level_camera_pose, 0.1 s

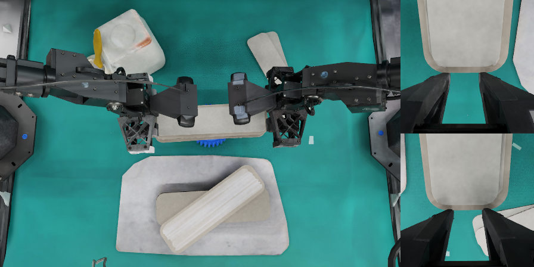R 149 729 184, -12 99 0, -4 0 100, 25. L -107 733 173, 13 99 0, 4 -1 -100, 25. Camera 811, 0 98 20, 100 0 0
R537682296488599500496500600025 L473683293513599500504499400025

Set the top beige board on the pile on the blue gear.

R535684295484599499496500600024 L475686294515599500504499400024
